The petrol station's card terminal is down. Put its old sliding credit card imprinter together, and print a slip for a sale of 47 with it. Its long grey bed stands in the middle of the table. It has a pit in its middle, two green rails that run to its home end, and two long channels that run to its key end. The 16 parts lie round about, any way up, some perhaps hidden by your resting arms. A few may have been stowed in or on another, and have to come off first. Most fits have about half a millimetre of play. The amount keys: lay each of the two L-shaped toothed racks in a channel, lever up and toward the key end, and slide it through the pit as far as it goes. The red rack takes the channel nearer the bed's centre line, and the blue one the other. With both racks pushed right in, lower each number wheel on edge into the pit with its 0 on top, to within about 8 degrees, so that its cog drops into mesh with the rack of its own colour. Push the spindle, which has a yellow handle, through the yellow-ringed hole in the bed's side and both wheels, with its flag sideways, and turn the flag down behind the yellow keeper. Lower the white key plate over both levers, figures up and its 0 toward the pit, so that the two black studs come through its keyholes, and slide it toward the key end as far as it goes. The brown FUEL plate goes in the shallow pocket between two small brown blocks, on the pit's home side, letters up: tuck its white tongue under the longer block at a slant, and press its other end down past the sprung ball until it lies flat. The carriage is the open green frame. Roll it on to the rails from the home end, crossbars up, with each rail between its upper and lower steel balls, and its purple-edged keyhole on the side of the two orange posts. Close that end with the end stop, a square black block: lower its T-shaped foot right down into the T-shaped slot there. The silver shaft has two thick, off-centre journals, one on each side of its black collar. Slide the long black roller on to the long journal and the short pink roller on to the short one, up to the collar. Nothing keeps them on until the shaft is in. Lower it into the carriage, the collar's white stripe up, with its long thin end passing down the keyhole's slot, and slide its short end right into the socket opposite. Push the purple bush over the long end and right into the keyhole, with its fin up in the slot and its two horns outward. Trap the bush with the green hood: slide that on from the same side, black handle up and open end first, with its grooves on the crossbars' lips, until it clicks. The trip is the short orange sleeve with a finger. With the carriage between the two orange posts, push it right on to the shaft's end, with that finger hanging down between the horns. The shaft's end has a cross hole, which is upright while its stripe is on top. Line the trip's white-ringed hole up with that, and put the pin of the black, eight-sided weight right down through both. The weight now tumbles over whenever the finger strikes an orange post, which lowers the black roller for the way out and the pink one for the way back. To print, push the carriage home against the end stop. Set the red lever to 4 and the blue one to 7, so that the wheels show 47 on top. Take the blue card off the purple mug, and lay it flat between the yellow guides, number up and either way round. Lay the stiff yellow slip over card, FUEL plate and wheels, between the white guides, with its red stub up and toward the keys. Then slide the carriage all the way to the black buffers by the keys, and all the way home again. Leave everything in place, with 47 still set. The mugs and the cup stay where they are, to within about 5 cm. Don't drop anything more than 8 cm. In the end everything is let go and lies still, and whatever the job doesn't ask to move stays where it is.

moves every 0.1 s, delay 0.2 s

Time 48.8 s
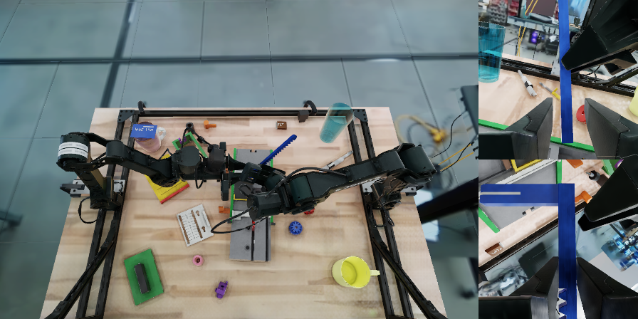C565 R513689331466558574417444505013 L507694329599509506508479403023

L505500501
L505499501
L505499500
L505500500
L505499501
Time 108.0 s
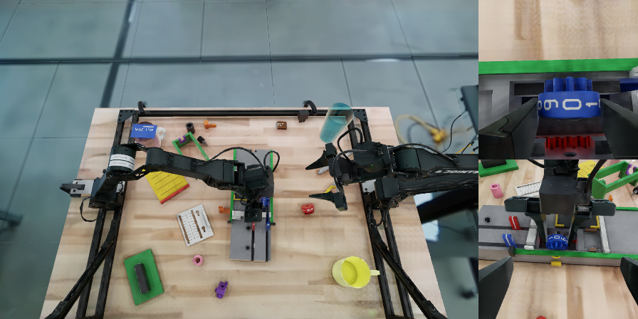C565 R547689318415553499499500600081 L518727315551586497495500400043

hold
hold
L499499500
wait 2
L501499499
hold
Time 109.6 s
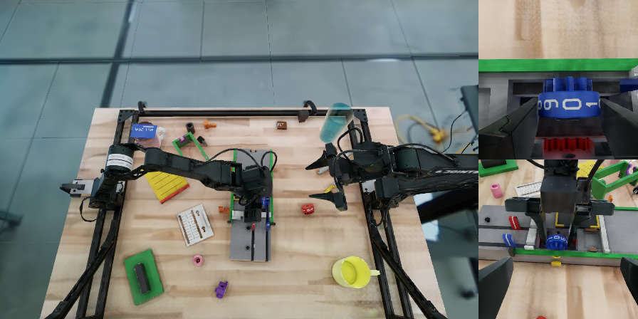C565 R547689318415553499499500600081 L518727315552585497496499400043

hold
hold
hold
hold
L500502500500500502490
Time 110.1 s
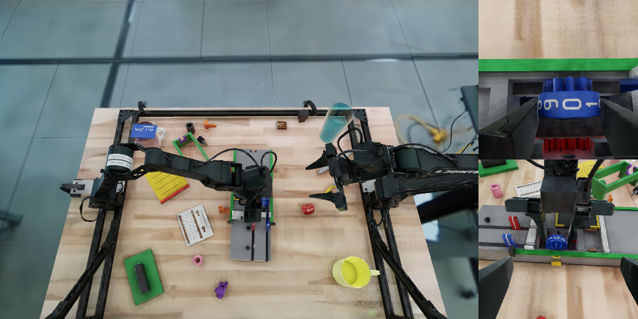C565 R547689318415553499499500600081 L518727315552585497496499400043

L500501501501501504490
L499501500
L498501500
L499502499
L500501499
L501500499
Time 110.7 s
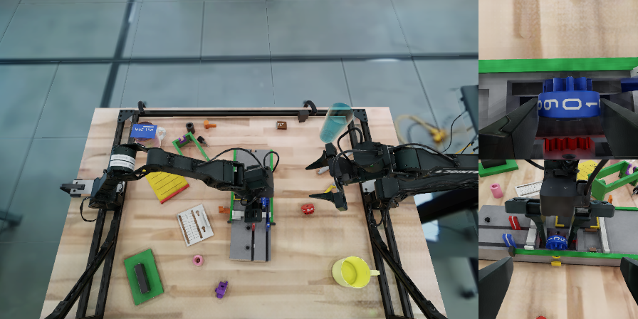C565 R547689318415553499499500600081 L518727315549587497495500400043

L502501500
L501501500
L499500500
hold
hold
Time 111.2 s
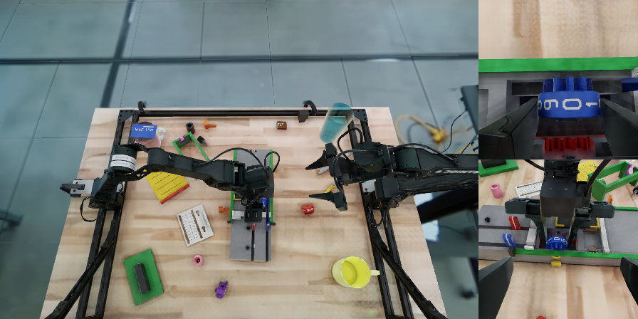C565 R547689318415553499499500600081 L518728315549587497495500400043

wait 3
L500502500
L500504500
L499505500
L500503500
hold
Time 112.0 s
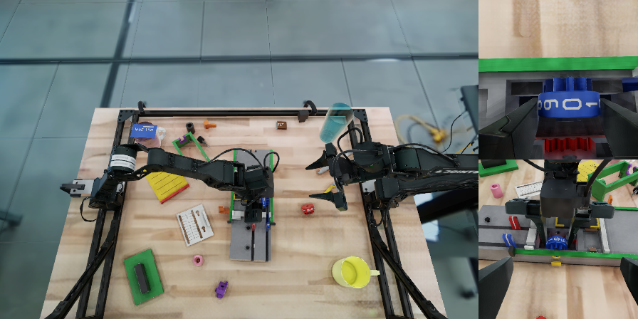C565 R547689318415553499499500600081 L518728315549587497495500400043

hold
hold
hold
L500500500500500500514
L500501500500500500507
L500501500500500500505
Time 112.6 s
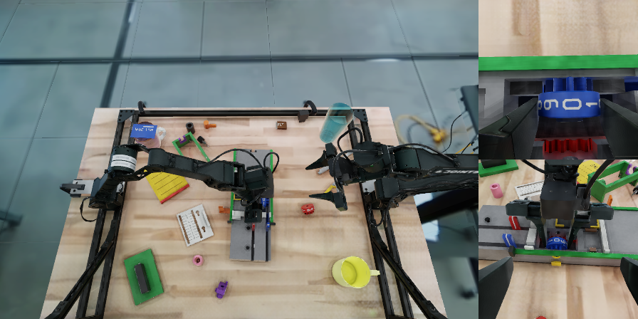C565 R547689318415553499499500600081 L518729315549587497495500400044

hold
hold
hold
L499484500
L499469500
L500469500500500500531
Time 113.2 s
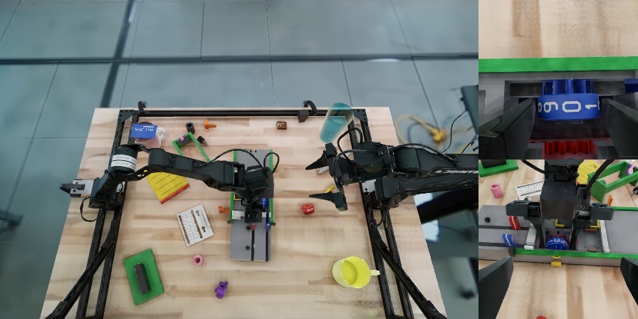C565 R547689318415553499499500600081 L518728315549587497495500400050

L500478500500500499531
L499491500500500500521
L500496501500500500505
hold
hold
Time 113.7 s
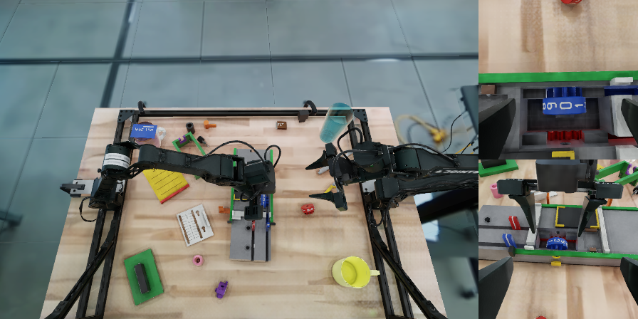C565 R547689318415553499499500600081 L518718315549587497495500400080

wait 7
L499497500
L495491500500499499500
L490483501500499497500
L484477502499499496500
L478471504499499494500
L473466504499499493500
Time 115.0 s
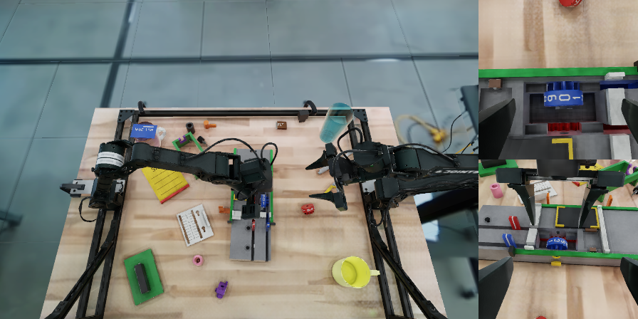C565 R547689318415553499499500600081 L514712315552585497495500400080

L467465503500499493500
L462466503500499493500
L458468504500499492500
L454471503499499491500
L452475503499499490500
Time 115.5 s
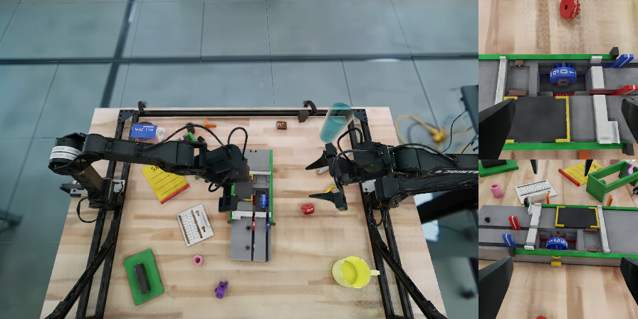C565 R547689318415553499499500600081 L497694317563578498497500400080

L452481502500499491500
L453487502500498491500
L454492502500498491500
L457498501500499491500
L461501501500499492500
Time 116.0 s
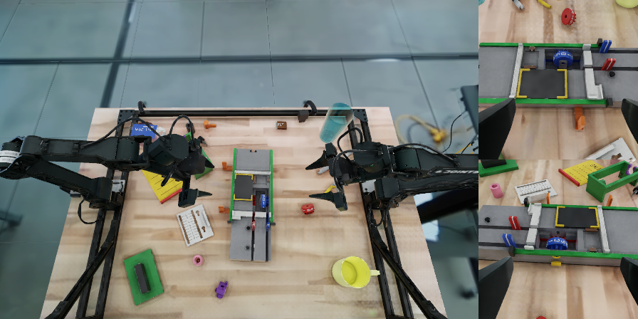C565 R547689318415553499499500600081 L474685318575566499499500400080

L466506500500499493500
L472507500500499493500
L477509500500500494500
L482507500500500495500
L487506500500500496500
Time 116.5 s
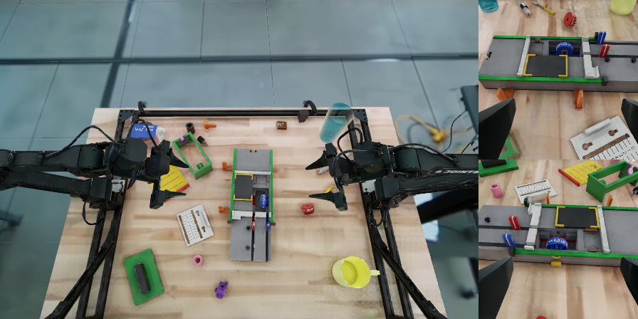C565 R547689318415553499499500600081 L458687318583556501501500400080

L493504500
L498502500
hold
hold
hold
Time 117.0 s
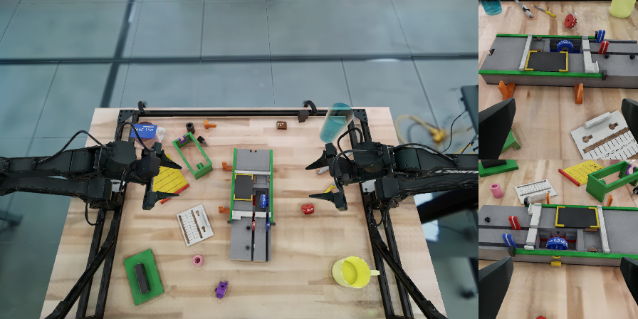C565 R547689318415553499499500600081 L454688318585553501501500400080

hold
R500499500515491500500
R500499500531482501500
R500499500540477501484
R500500501540477500484
R500500501539477500489
R500500500539477500500
R500500500524486500500
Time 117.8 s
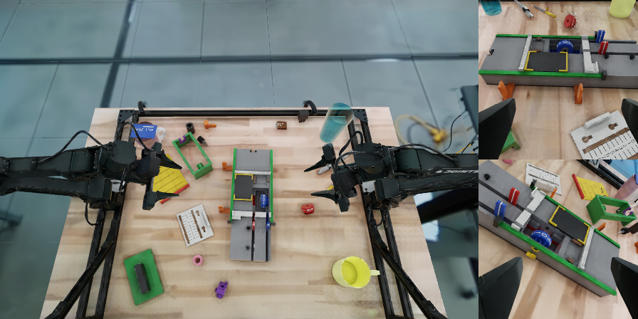C565 R547689318415553499464444575065 L454688318585553501501500400080

R500500500508495500500
hold
hold
hold
R500506498503498497500
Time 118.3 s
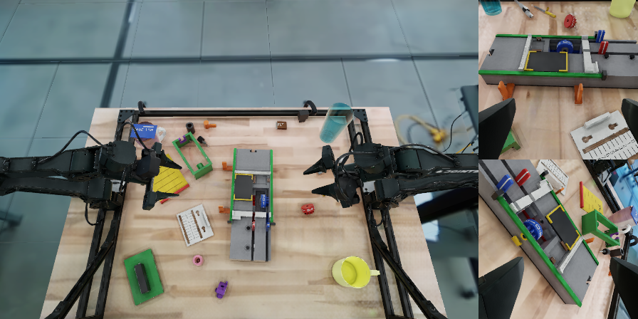C565 R547689318416553499455431557065 L454688318585553501501500400080

R501522491511493490500
R505541484522486482500
R511555480532478476500
R518558480539472473500
R523553484543468474500
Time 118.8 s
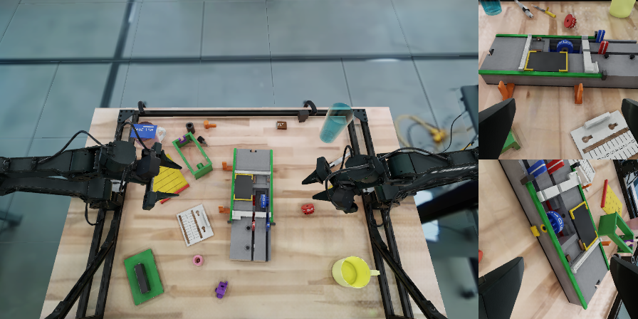C565 R549702312428570500433431527065 L454688318585553501501500400080

R525542490541468478500
R521530494534472483500
R513517498522482490500
R505507500509493496500
hold
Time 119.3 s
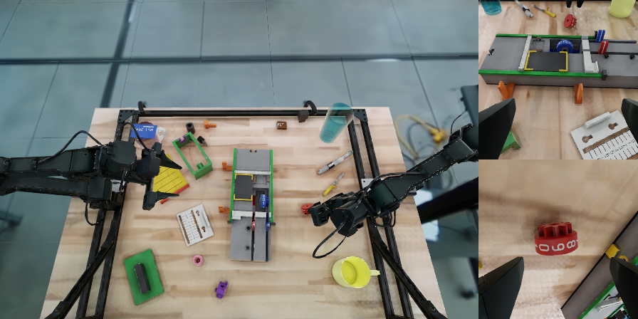C565 R560721307452585521418465454065 L454688318584553501501500400080

hold
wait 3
R498503501499499500500
R496506503499498501500
R496508503
R496507503499498501500
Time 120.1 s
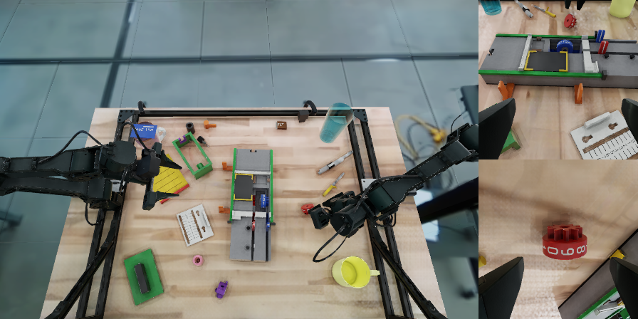C565 R559723308452585520419466453065 L454688318584553501501500400080

R496506503
R497505502499499501500
R498504501
R498504501
R497504501
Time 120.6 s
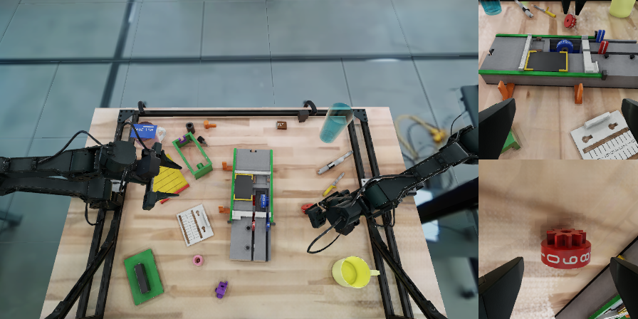C565 R558726309450585518420464452065 L454688318584553501501500400080

R497504501
R498504501
R498504501
R498504501
R498503501
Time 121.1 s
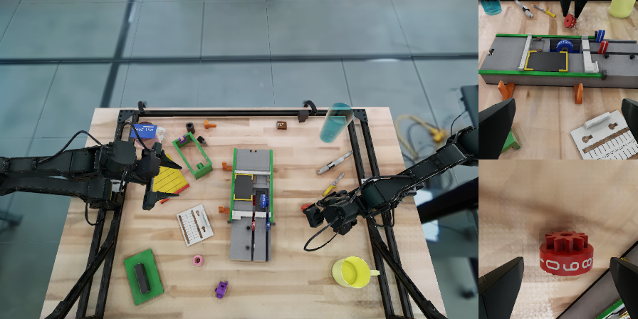C565 R557728309450585518420464452065 L454688318585553501501500400080

R498503501
R497503501
R498504501
R498504500
R498504501
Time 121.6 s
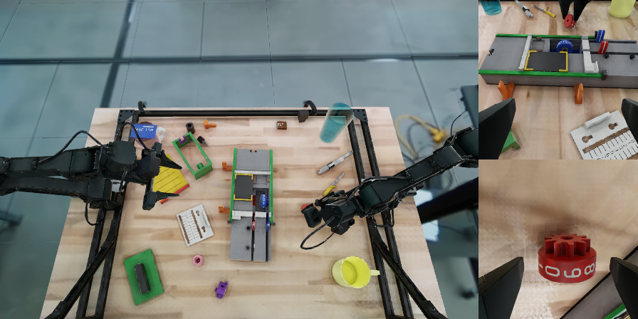C565 R556730310450585518420464452065 L454688318585553501501500400080

R498503501
R499501500500500500460
R500500500500500501460
R500499500500500501460
R500500500500500500460
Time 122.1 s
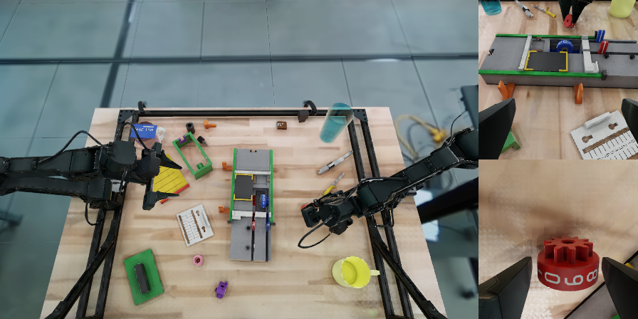C565 R555731310450585518420464452044 L454688318585553501501500400080

R500500500500500500460
R499499500500499500460
hold
hold
hold
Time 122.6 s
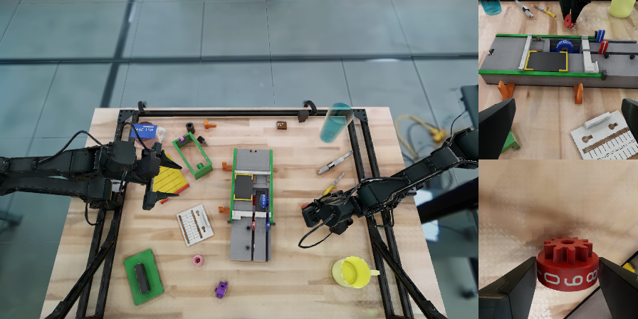C565 R555731310450585518420464452044 L454688318585553501501500400080

hold
R500486500
R501473500
R501464500
R501462500
R500476500
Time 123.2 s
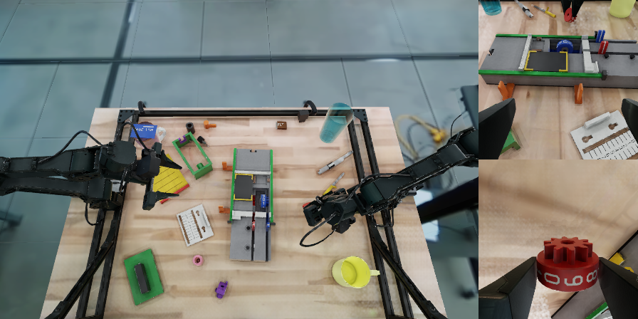C565 R555722310450585518421464451044 L454688318585553501501500400080

R500492500
R500500500
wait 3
R500502501499503498490
R501506504495508494490
R500509506488516488490
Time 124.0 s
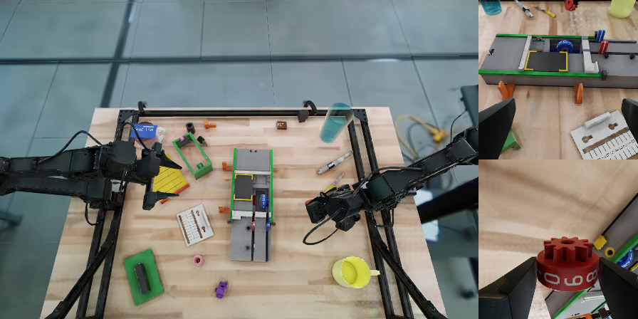C565 R555716310451585518420464452044 L454688318585553501501500400080

R501513507482525483490
R501515508478533479490
R501516509475540476490
R500515510474544474490
R498513510473547474490
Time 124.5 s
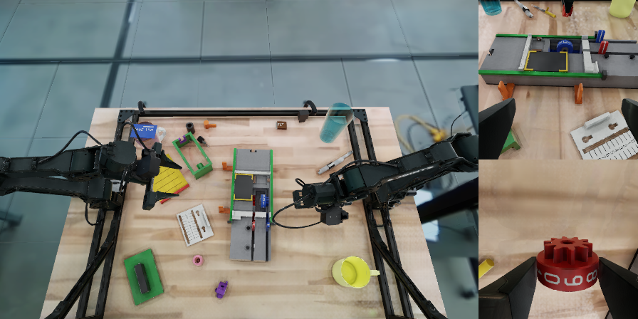C565 R555723314486599505401486505044 L454688318585553501501500400080

R495510510474548475490
R493507510476545477490
R493504511479539480490
R492502510484530485490
R495501506490519490490
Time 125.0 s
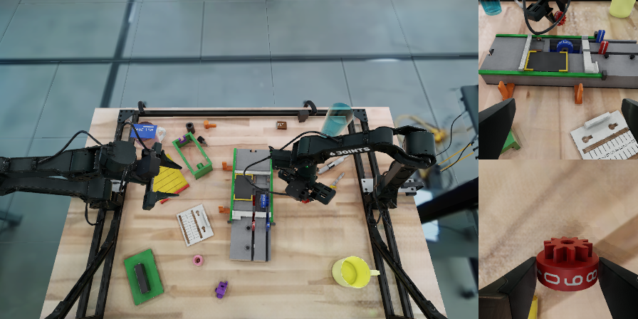C565 R553728319514591462438538569044 L454688318585553501501500400080

R497500502496508496490
hold
hold
hold
hold
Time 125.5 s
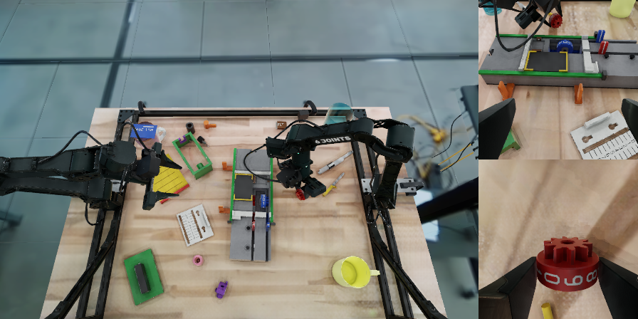C565 R552728321514586452454549574044 L454688318585553501501500400080

R500501500
R500504500
R500505500
R500504500500499500490
R500503500
R500503500
R500504501
R500504500
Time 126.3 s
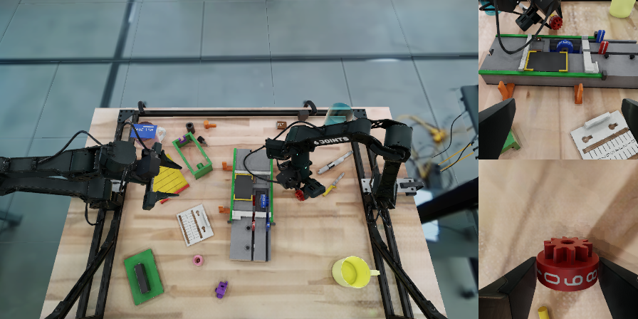C565 R551730321514586452454549574044 L454688318585553501501500400080

R501505500501500499490
R501504500
hold
hold
R500500500
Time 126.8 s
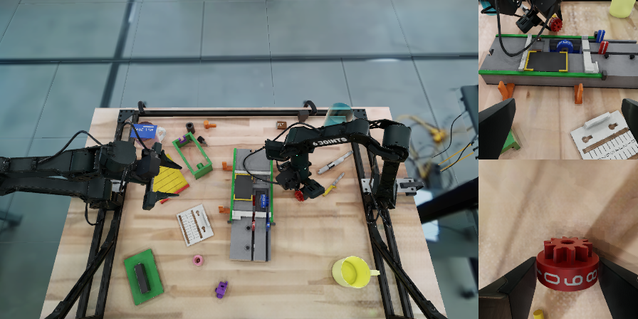C565 R551731321515587452454549574044 L454688318585553501501500400080

hold
hold
hold
R500500500500500500514
R499500500500500500512
R500500500500500500510
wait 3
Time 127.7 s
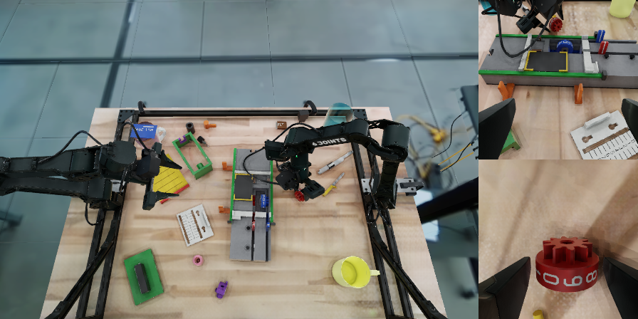C565 R551732321515587452454549574055 L454688318585553501501500400080

R498491505
R497481510
R497482510500500500527
R498487507500499501527
R499494503500500500517
R499498501
hold
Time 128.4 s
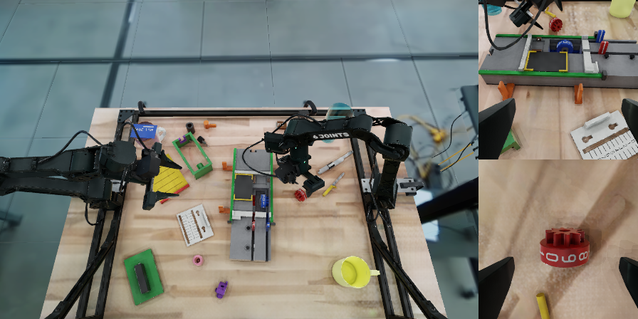C565 R550725325515587452454549574081 L454688318585553501501500400080

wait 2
R501500499504499500500
R503500496513497501500
R504499493523496504500
R503497493529497507500
R500493494529499512500
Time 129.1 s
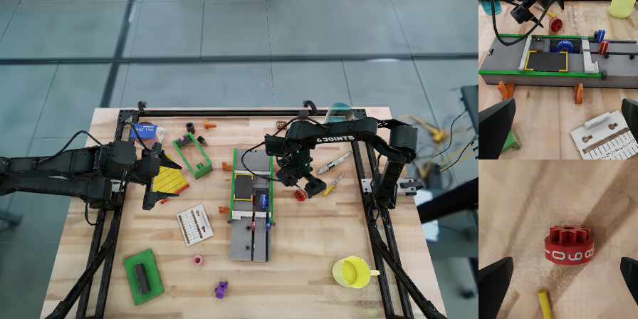C565 R552725323515593467450536579081 L454688318585553501501500400080

R498492495524501513500
R498494497515501510500
R499497499506501505500
hold
hold
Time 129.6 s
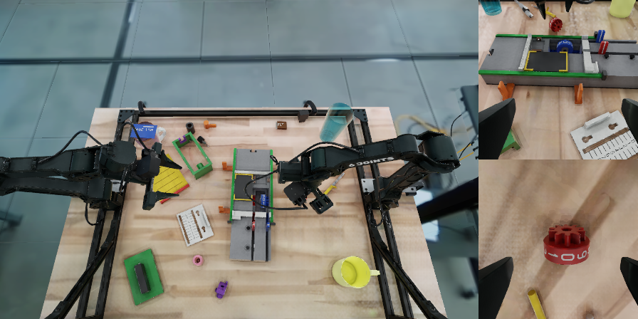C565 R551722321500600502447498585081 L454688318585553501501500400080

hold
hold
R500504500500500499484
R499508501500500499484
R499510501500501500489
R499509501
